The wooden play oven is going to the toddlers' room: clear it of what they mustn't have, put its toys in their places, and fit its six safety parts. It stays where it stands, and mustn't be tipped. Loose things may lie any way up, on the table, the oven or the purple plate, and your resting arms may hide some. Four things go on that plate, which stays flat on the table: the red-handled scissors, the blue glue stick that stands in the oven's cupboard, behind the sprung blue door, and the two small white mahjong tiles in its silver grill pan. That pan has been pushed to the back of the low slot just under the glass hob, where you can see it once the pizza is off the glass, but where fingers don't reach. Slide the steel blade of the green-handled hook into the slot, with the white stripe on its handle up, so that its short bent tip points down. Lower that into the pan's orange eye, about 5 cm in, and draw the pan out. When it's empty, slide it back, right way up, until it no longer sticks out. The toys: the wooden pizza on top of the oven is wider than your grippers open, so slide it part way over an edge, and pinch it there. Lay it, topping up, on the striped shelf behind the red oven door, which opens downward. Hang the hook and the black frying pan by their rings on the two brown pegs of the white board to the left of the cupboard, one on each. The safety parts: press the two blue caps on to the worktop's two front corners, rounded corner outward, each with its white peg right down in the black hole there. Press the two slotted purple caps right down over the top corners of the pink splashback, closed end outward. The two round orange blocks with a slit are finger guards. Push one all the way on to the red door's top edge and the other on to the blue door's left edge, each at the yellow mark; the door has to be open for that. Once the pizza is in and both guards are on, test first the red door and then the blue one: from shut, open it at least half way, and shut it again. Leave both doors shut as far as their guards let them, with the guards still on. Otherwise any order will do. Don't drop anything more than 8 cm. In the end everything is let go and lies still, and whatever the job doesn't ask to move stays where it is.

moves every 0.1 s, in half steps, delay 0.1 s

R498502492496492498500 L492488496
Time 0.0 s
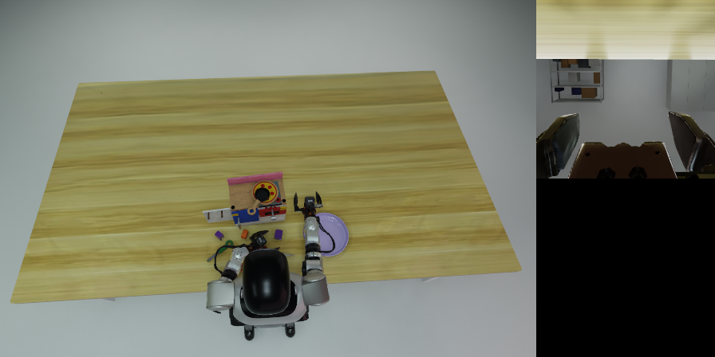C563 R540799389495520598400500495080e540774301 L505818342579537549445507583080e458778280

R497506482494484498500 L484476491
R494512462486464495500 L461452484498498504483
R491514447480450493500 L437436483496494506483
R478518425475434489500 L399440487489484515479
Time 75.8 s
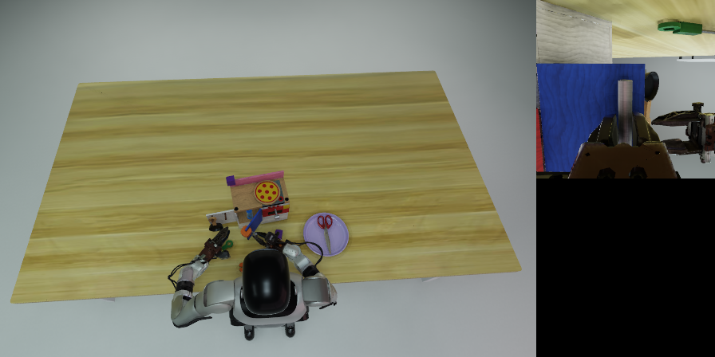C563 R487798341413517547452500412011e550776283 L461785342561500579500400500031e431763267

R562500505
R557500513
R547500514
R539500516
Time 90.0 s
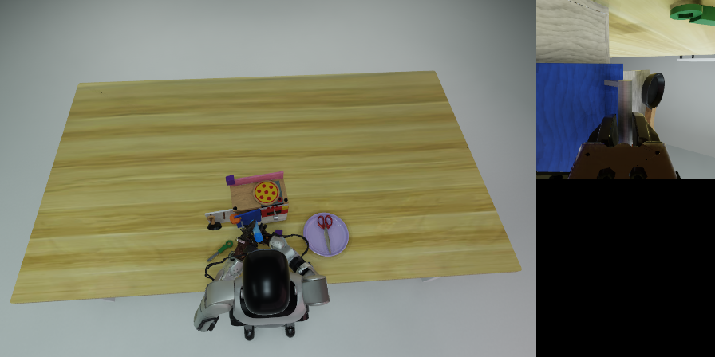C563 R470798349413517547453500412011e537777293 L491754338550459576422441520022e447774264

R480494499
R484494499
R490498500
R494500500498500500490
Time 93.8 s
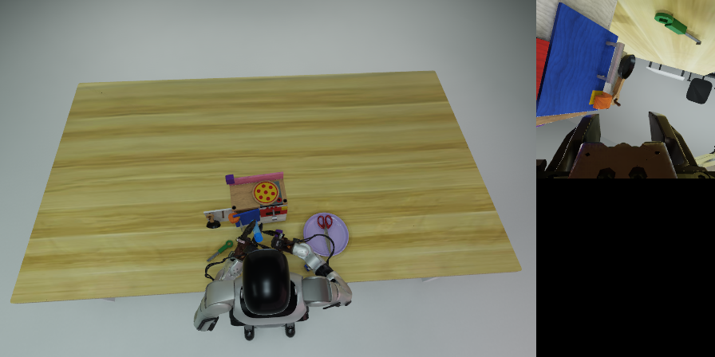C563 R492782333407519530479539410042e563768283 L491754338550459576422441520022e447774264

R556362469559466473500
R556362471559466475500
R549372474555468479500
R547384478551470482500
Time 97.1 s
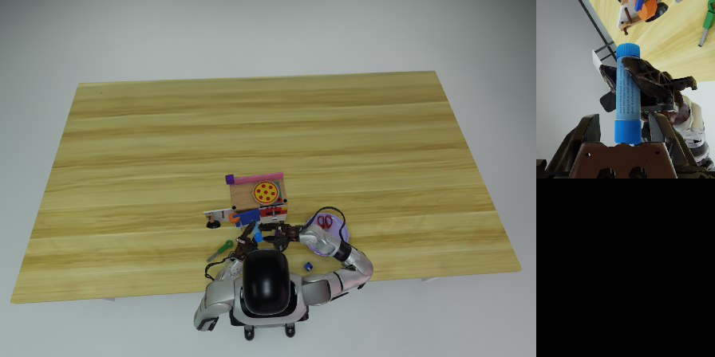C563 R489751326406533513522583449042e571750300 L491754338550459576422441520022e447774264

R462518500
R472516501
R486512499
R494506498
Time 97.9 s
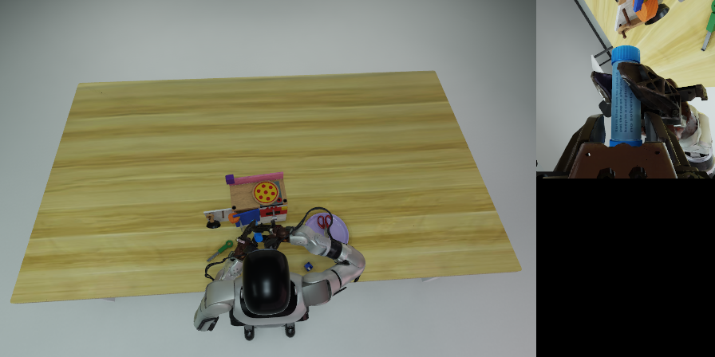C563 R485753326407534514523583449033e568752304 L491754338550459576422441520022e447774264

R498502496
hold
hold
R498500498500500500467
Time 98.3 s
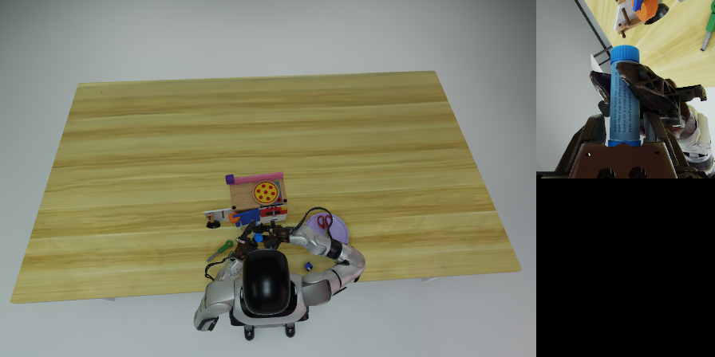C563 R485753326407535514523583450033e568752304 L491754338550459576422441520022e447774264

R498500500500500500467
R500500500498500500474
R500500500498500500474
R500500500498500500474
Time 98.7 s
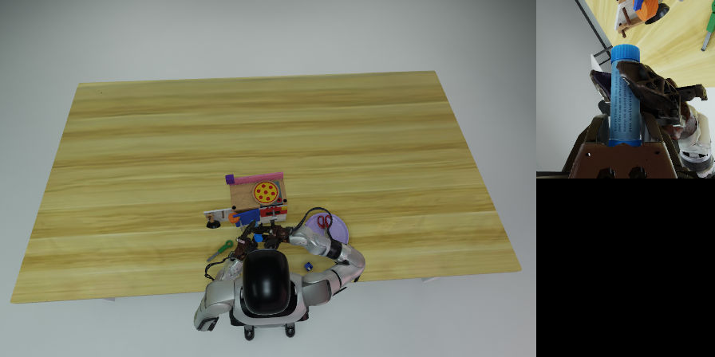C563 R485753326407535514523583450025e568752304 L491754338550459576422441520022e447774264

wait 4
L502500500500500500519
L502500500500500500519
L502500500500500500516
hold
hold
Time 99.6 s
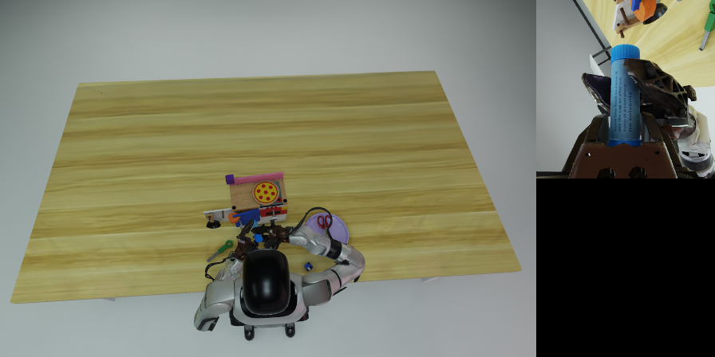C563 R485753326407535514524583449025e568752304 L492754338550459576422441520039e447773264

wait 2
L494506492
L487510481
L480516469
L474522465
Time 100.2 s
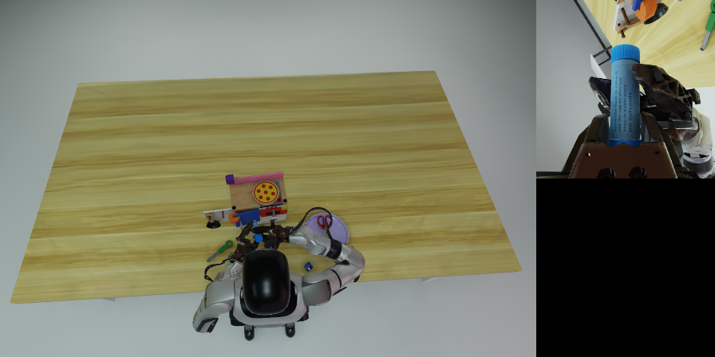C563 R485753326407535514523583449025e568752304 L490756335550459576422441520039e446772262

L478518469
L481512477
R510488498 L489506489
R522476497 L492504496
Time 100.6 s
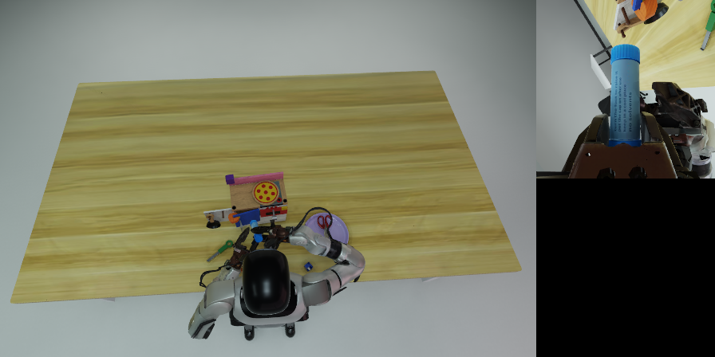C563 R485753326407535515523583449025e569751301 L487758331551458576422441520039e444770258

R554490503490520509490 L496504498
R578510508479538519490 L496504500
R597534517471556527490 L496504500
R599534521474560531490 L496504500
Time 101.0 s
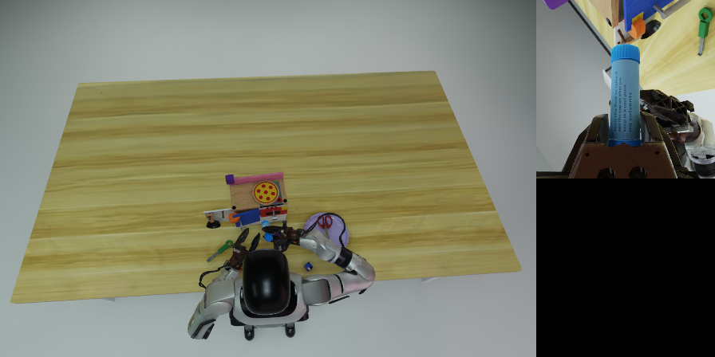C563 R498756328410531530505576435025e575750288 L487758331551458575422441519039e444770258

R605540527474564533490 L498504500
R609542531476568531490
R610548533474568531490e488494417
R611552531472568531490e485500435
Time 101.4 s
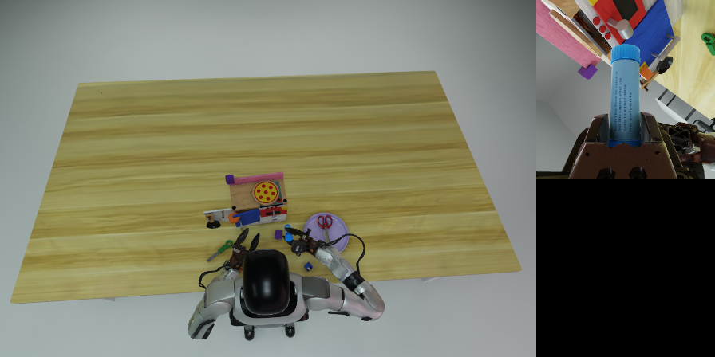C563 R517766333424524561463560429025e576749268 L487758331550458576422441519039e444770258

R611558529468568530490
R613564526466570532490
R615568524464570532490
R617574522460570532490
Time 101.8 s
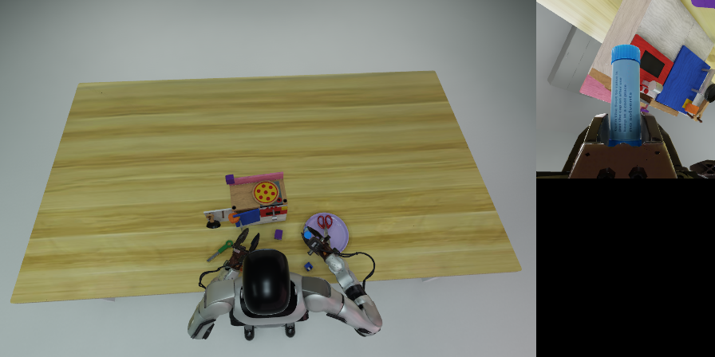C563 R537775339450525583426538444025e573750260 L487758331550458576422441519039e444770258

R617576520460570532490
R617580518458570532490
R613580518460568532490
R609582513460566532490
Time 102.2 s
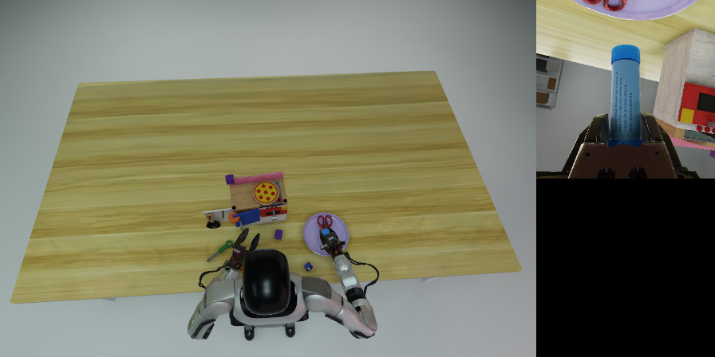C563 R558788344482537591404513475025e570755260 L487758331550458576422440519039e444770258

R584590506469550524490
R558596499477536517490
R528590493486518509490
R509580488490506504490
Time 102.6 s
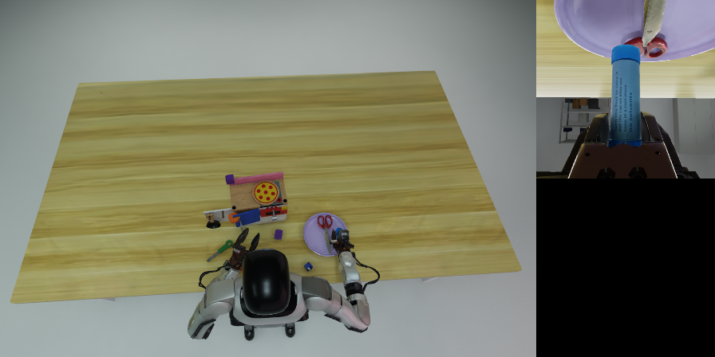C563 R570802347500548588400499501025e568761264 L487758331550458576422440519039e444770258

R498556490494498498490
R494542492
R494524492
R494514492
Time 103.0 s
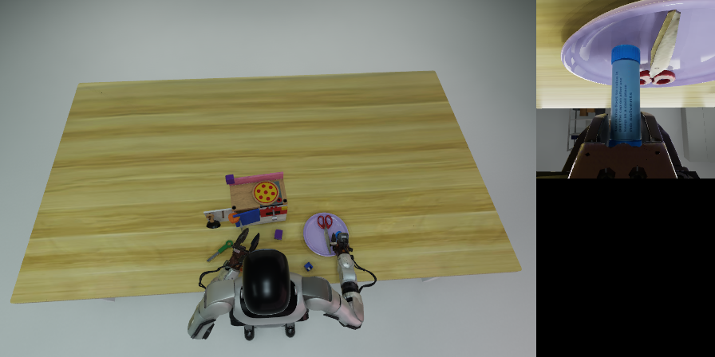C563 R571809346501549587400500501025e566764266 L487758331550458576422441519039e444770258

R494506494
R492506494
R492506494498496502520
R494504496498498502520
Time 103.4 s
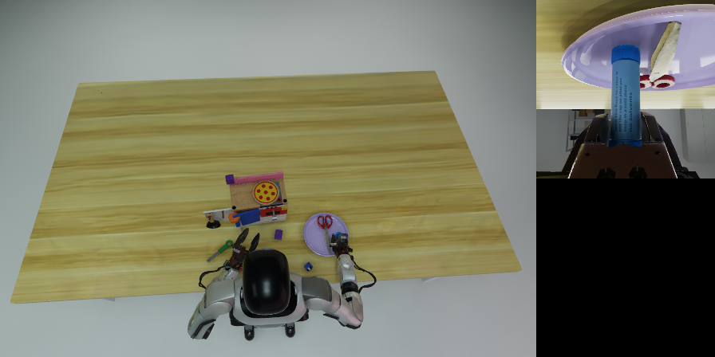C563 R570809346500549587400500500027e565765266 L487758331550458576422441519039e444770258

R496502496500498500517
R500502496
hold
hold
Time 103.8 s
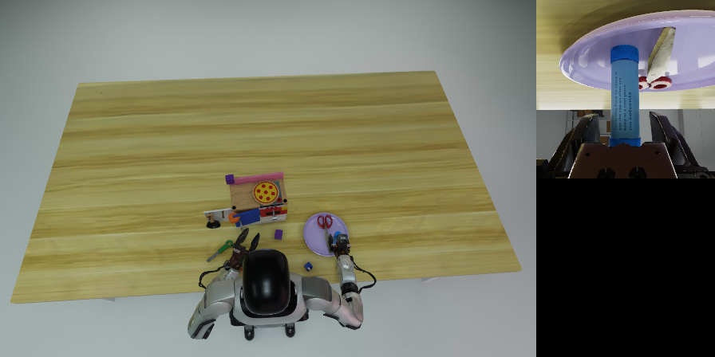C563 R570810346499549587400499500044e565764265 L487758331550458576422441519039e443770258

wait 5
R500494490 L502508500502502510500
R499488480 L506516502501504518500
R498476468 L514534505504506540500
R500466462 L520548507507508556500
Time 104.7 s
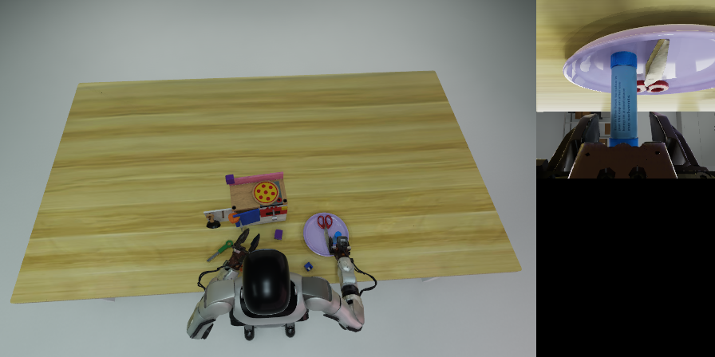C563 R570809341499551586400500498044e566763263 L488760331556463574428433521039e442769259

R499468470 L523562511512510575500
R499472484 L525570513514510581500
R500482496 L525574513514510585500
R502490500 L525576513514510587500
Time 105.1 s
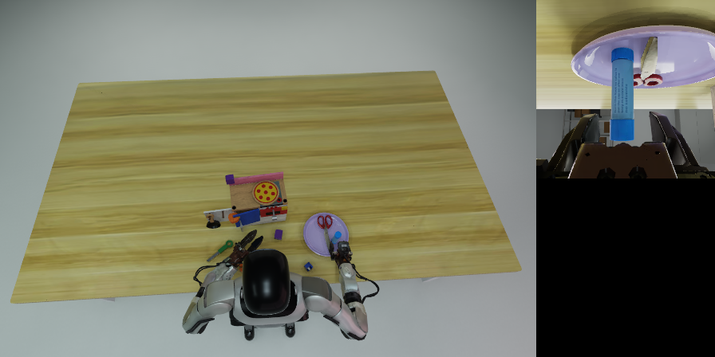C563 R569805337498550587400500498044e566760258 L493772332573488568467407519039e439769263

R502494502 L525574513514512587500
R502496502 L525572513514512587500
R502496502 L523572513514510587505
R504496502 L521572513514510585505
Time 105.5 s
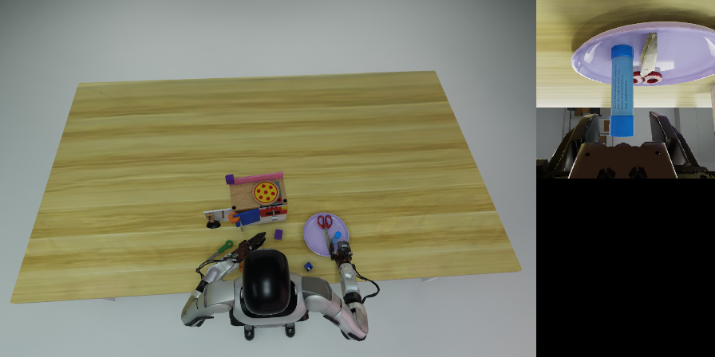C563 R569805337498550587400500498044e566759258 L498785334576522561519403512041e438770269

L521570515516510585505
L521570513516512585500
L523568513516512585500
L521570513514512587500
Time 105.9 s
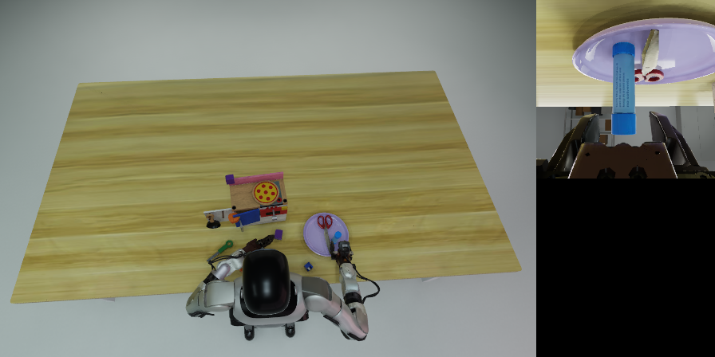C563 R570805337499549587400500499044e566759258 L503797336562552559564423501045e442772277

L519574511514512587500
L518574509514512587500
L514570509512510581500
L512562509512510575500e553496565
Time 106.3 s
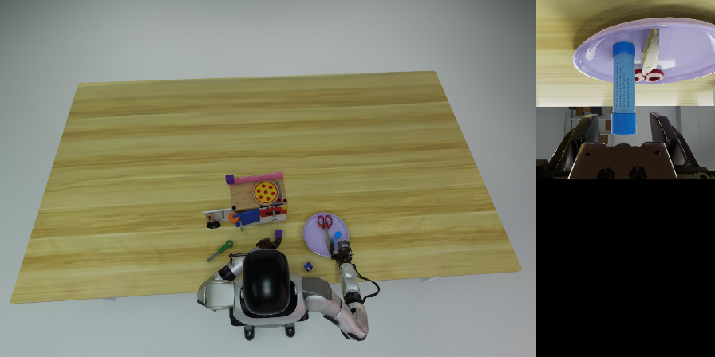C563 R570805337499549587400500499044e566759258 L507809338536572560592462490045e451775287

L506550508511508563505e543490560
L504542506509506553505
L506530502506504534500
L502518508505502526500
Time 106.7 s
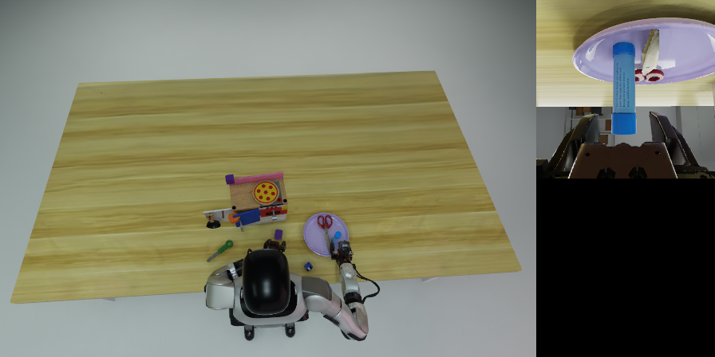C563 R570805337499549587400500499044e566759258 L509817338515577562598494484050e458774295

L498506510505500514500
L500498510504500506500e505492518
L500496510e497492516
L500494508
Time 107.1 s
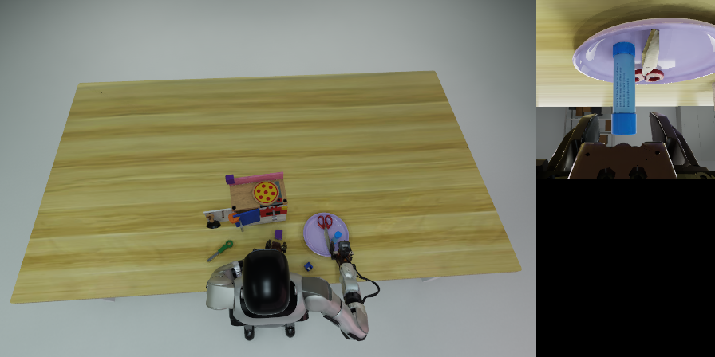C563 R570805337499549587400500499044e566759258 L508819339511577563598500483050e460774297

L502496506
L502492508
L502492508
L502496506
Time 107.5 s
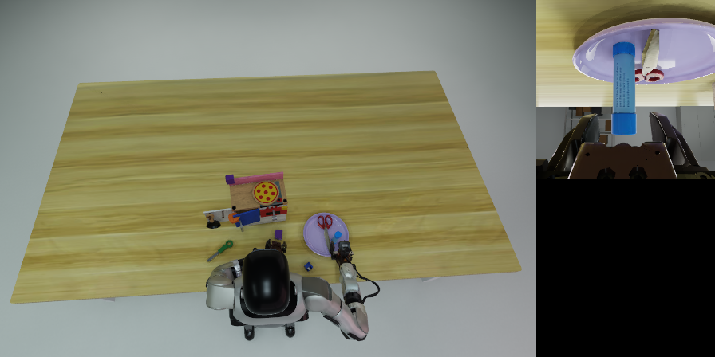C563 R570805337499549587400500499044e566759258 L508819339510577563599500483050e460773298

L502498502
hold
hold
hold
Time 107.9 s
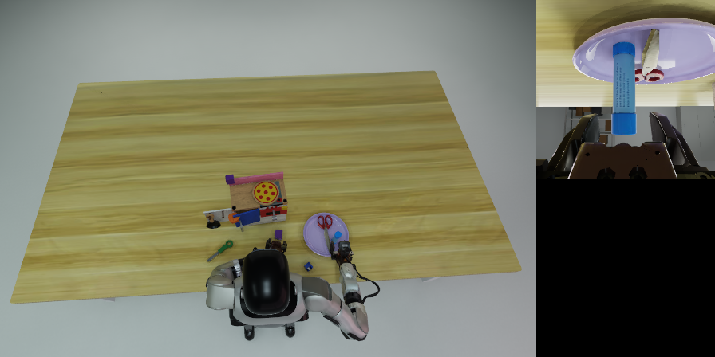C563 R570805337499549587400500499044e566759258 L509818339511577563599500483050e461773298

L502510510
L503522518
L505534528
L502538534e523486525
L501532530e521484527
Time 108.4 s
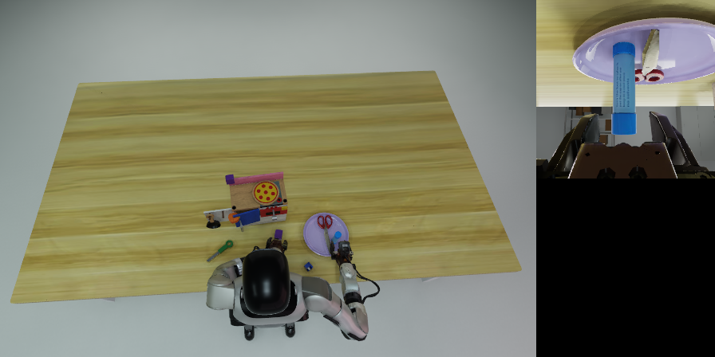C563 R570805337499549587400500499044e566759258 L510822344511576564599500483050e463772300

L497528518
L498520504
L498508502
L500502502502500500489
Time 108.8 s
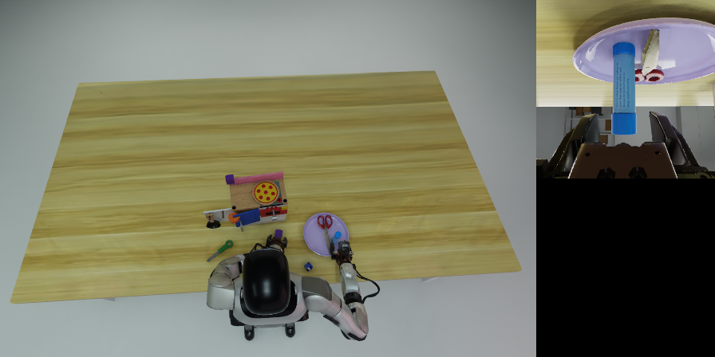C563 R570805337499549587400500499044e566759258 L509826346510577563599500484050e465771302

L502500500502500500489
L500500502500500500493
L500500500
hold
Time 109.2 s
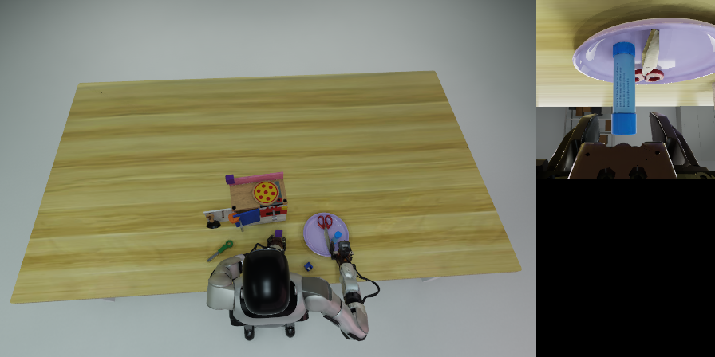C563 R570805337499549587400500499044e566759258 L509826346510577563599500484040e465771302

hold
L500500502500500502460
L500500502500500500460
L500500500500500500471
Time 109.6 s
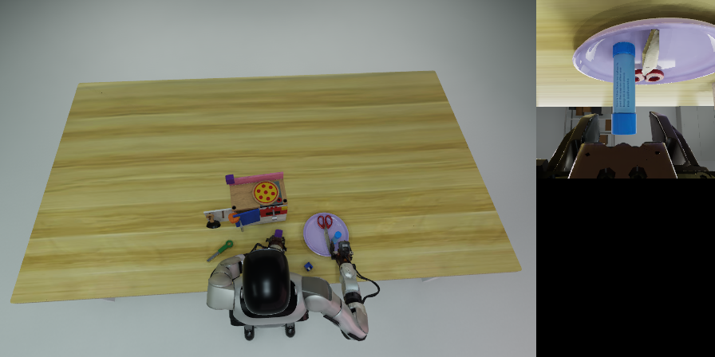C563 R570805337499549587400500499044e566759258 L510826346510577563599501484030e465771302

L500500500500500500471
L498500500500500500471
hold
hold
hold
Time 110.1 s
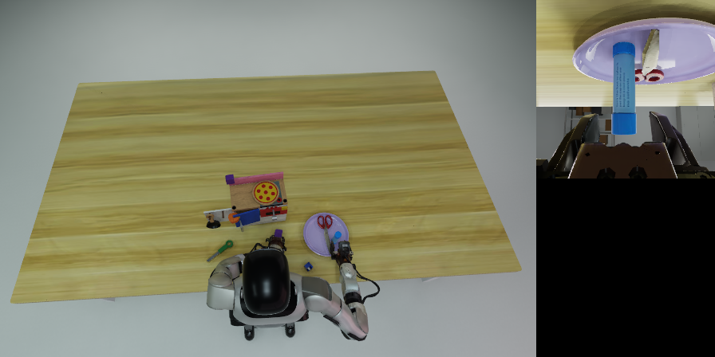C563 R570805337499549587400500499044e566759257 L509826346510577563599501484030e465771303

hold
R499492484 L502484500
R500484466 L500468500
R474454455499492514500 L490434492505502484490
R448426453501482528500 L481408481508506468490
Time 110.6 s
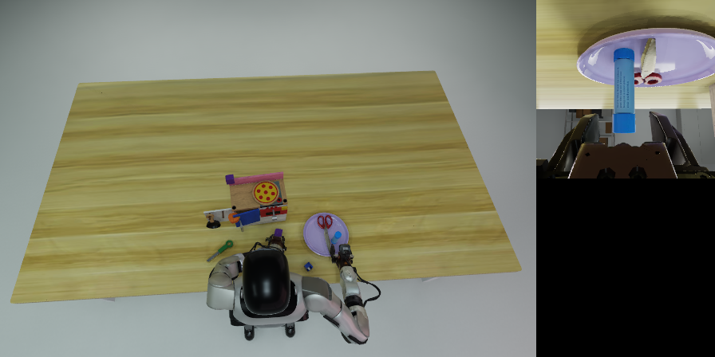C563 R570803331498551586400499499044e567755254 L509821346512576564599499483030e459769303

R405408483500468550505 L470382464511510444490e370466492
R377402512499458566505 L474366453514516425490e359450469
R360402529496452576500 L469364442514518415490
R361408525492452578500 L475358441514520411490
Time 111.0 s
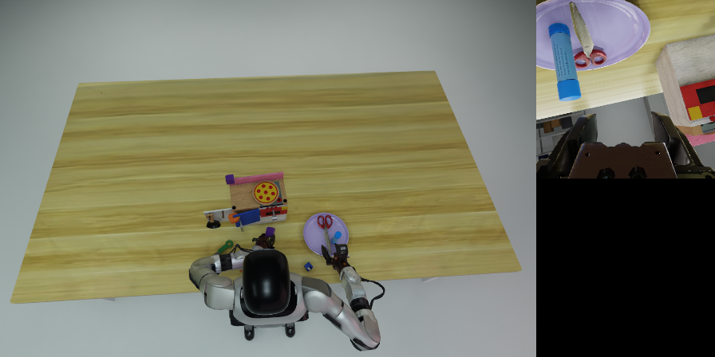C563 R551787331462546580409467476048e571747254 L499803339539564567592467477030e439762298

R361410525492452580500 L476352459518522411490
R363414523490452580500 L479348473518524411490
R363420517486452579500 L486358491512526414490
R369424516482450575500 L488366503510528418490
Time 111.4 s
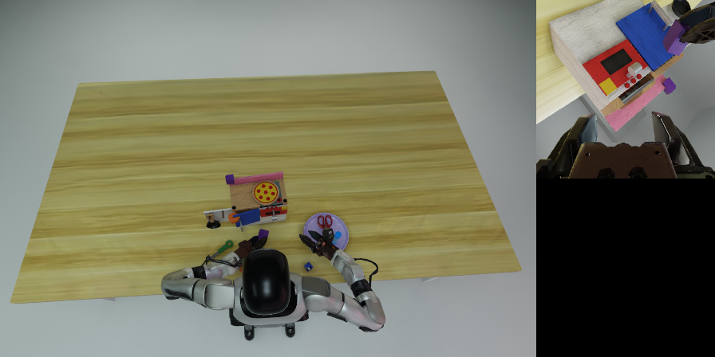C563 R527770337424520562444432453048e575750267 L494780333572530562561430462030e424750287

R379434512483454569500 L493386516506528426490
R391442511483456563500e458574588 L491404524503526436490
R412456506483464551500e451568570 L493426524500522450490
R426462506488468541500 L491440522500518460490
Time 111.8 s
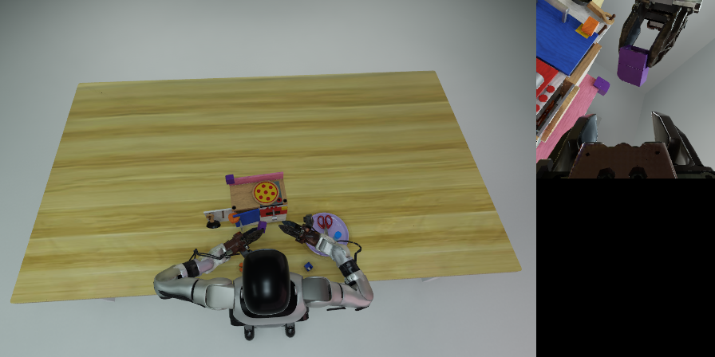C563 R507757341409488539488415448048e571759282 L494762335587495549521414453030e422744288

R450476504491478528500 L491458516499512472490
R464482504493484522500 L493470514499508480490
R480490501495492512500 L494484510500502490490
R490492502500496506500e484512507 L494492508
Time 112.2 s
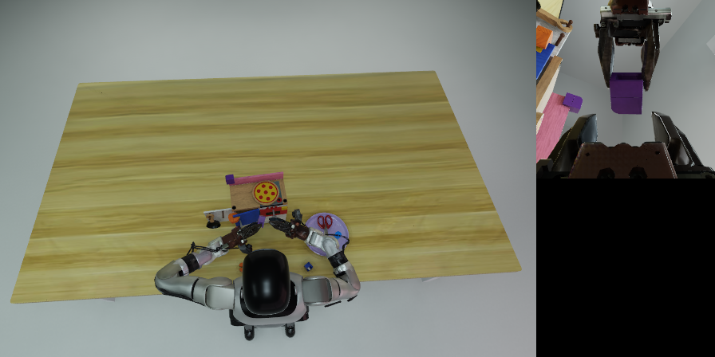C563 R500754342408478531504413451048e565765289 L494756337589483543506412453030e422744290

R496494500e490510502 L494496506
R498496502 L494496508
L494498506
L494498506
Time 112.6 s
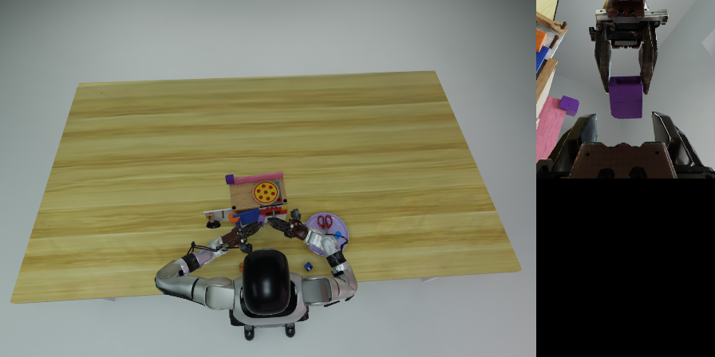C563 R499754342407477530505413451048e564766289 L494756337589482543505412453030e422744290

R498496500 L494498506
R498496500 L496500504
hold
hold
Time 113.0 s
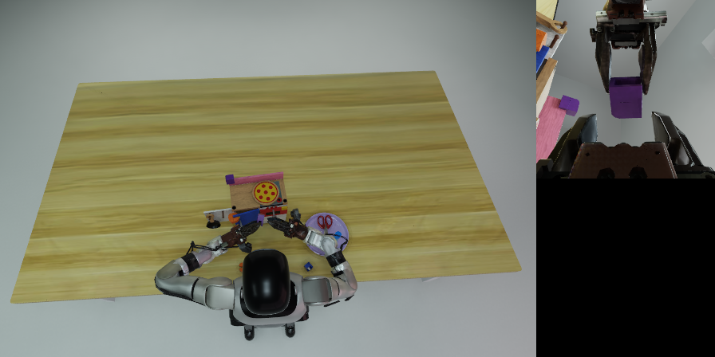C563 R499754342408477530506413451048e564766290 L493755338588482544506412452030e422744290

hold
hold
R490496504
R480492509
R467490512
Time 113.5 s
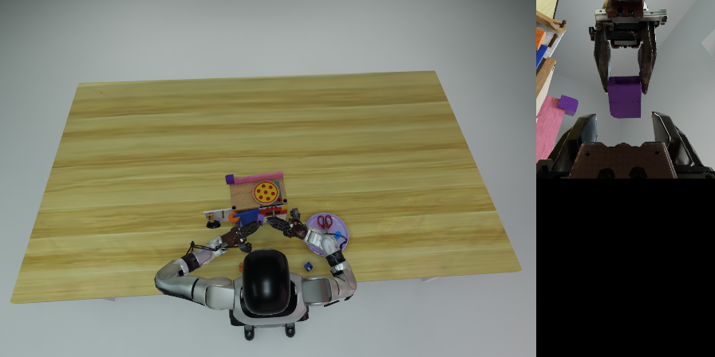C563 R498753342407477530506414450048e563767291 L493756338588482544506412452030e422744290

R461492514
R469496513e463520516
R478498509e466520508
R490502506
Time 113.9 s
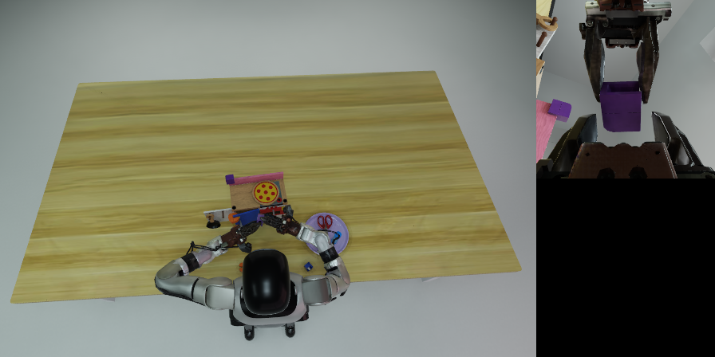C563 R492751344408475530507413451048e559769294 L493756338588482544506412452030e422744290

R498506504
R500504500498500498490
R500502500498498500490
R500500498498498500493
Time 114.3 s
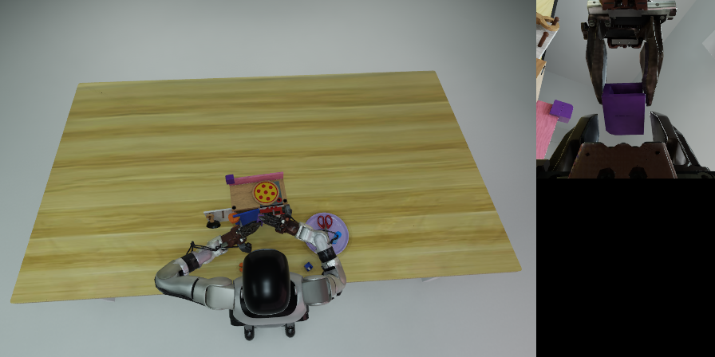C563 R492752345407477530505413451039e557770294 L493756338588482544506412452030e422744290

hold
hold
hold
R498500500500500500461
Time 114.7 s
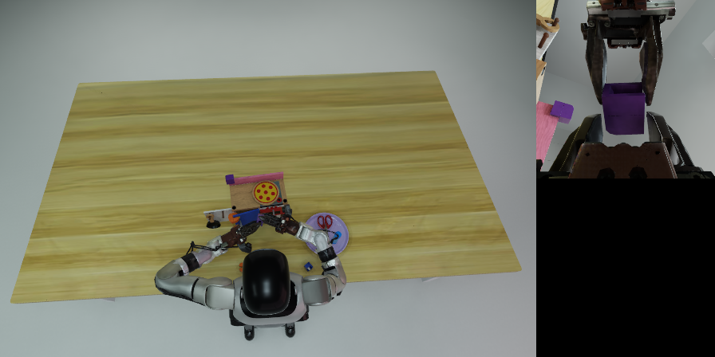C563 R492751345407477530506413451038e557770294 L493756338588482544506412452030e422744290

R498500500500500500461
R498500500500500500469
R498500500500500500470
R498500500500500500470
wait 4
L500500500500502500517
L500500500500502500517
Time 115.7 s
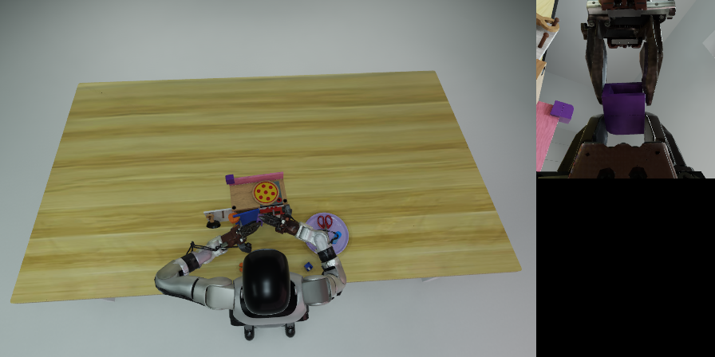C563 R492751345407477530505413451030e557770294 L493756338588482544506412452031e422744290

L500500500500502500515
hold
hold
hold
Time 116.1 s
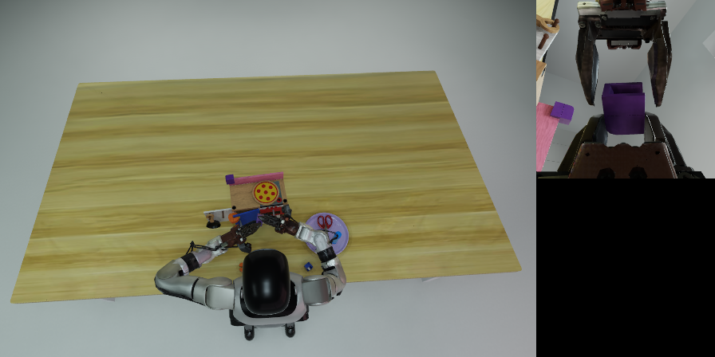C563 R491751345407477530506413452030e557770294 L493756338588482543506412452045e422744289

hold
L490500496
L481504489
L465508482
L457510478
Re484512495 L463510482
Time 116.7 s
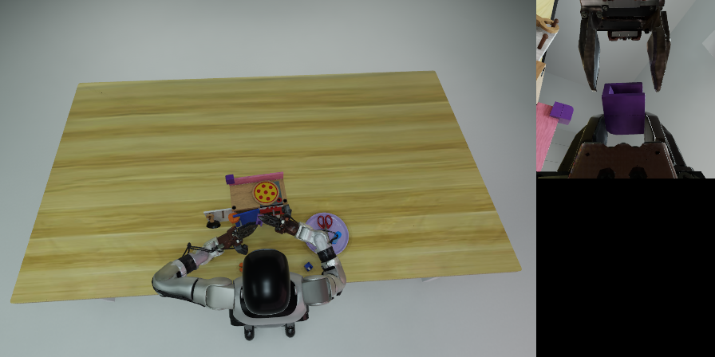C563 R491751345407477530506413451030e556770294 L488756335588482543506413452045e421742287

Re480514495 L475508487
R504502508504508494490 L488506493
R505506514507514488490 L492506496
R503498528515530479490 L496504498
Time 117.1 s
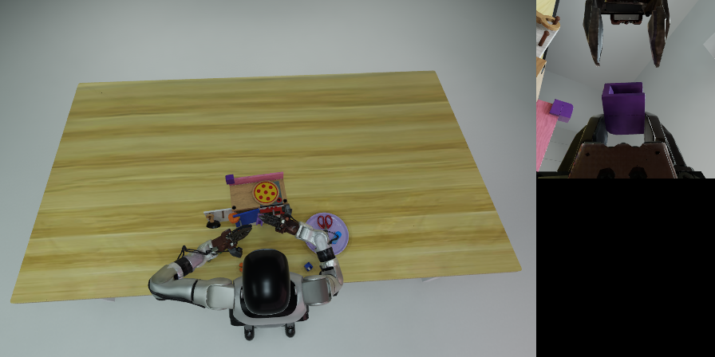C563 R492751346407479532502414449030e554772294 L485757334588481543505413451045e420740285

R502492540523542471490 L498506498
R507490556530556461490e474514501 L498506498
R513490567534562458490e470512507 L498506498
R524490579538566454490 L498504498
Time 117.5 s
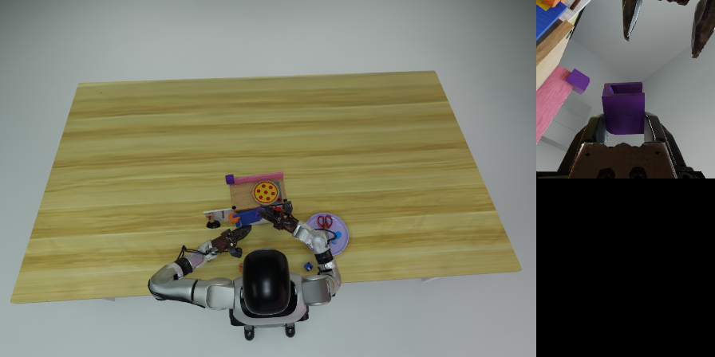C563 R493750354417492554469426441030e552772295 L485757334588481543505413452045e420740285

R534490588538566454490
R541494596538566454490
R547496604538566454490
R553500611536566452490
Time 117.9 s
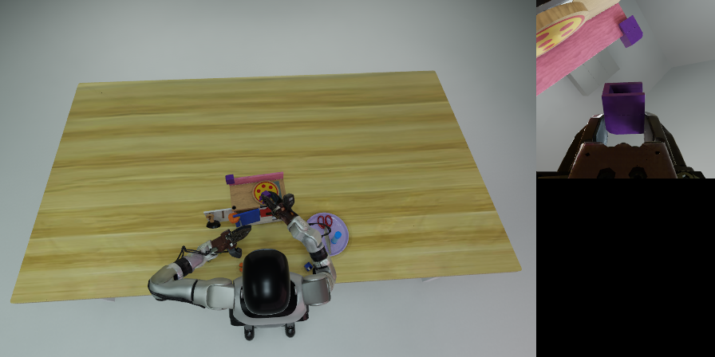C563 R499748369441495581429454446030e548772300 L485757334588482543505412452045e420739285

R555500611536566452490
R551502601534560456490
R546502590530554459490
R537506572526544467490
